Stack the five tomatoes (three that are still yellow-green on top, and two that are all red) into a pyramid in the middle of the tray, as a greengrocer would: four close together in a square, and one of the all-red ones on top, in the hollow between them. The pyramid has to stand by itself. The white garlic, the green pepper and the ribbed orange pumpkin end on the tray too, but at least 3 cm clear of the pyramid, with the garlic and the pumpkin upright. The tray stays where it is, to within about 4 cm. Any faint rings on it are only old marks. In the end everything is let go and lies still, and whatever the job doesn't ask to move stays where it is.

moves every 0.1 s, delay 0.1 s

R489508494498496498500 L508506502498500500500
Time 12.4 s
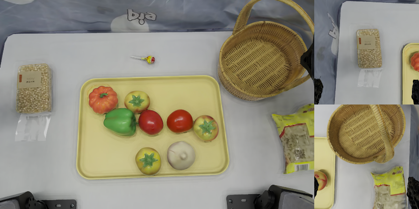C572 R582604310496588547600501507094 L409604303495587550600502507094

R477515487495492496500 L516513503496500500500
R468521481493489493500 L523519504494500499500
R477510484497493494500 L515516504495498500500
R481509483498494494500 L515515505495496500500
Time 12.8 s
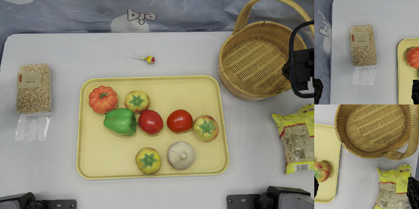C572 R572611307493592540598498520094 L416608304498589545600501503094

R480512481497494494500 L517518507494496500500
R472518478495491493500 L524523508493497500500
R481512483497495495500 L516519507495496500500
R483512484497496495500 L516519507495495501500
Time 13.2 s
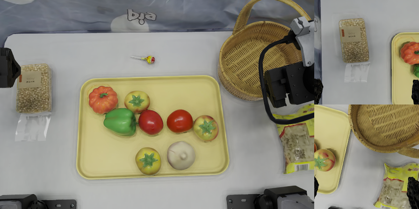C572 R563616301494594534595494532094 L423614305499592538600500502094

R481514482496495494500 L519519508495495501500
R472518478495491493500 L527524509493497501500
R482512483496495495500 L519520508494496500500
R484512483496496495500 L518520507494495500500
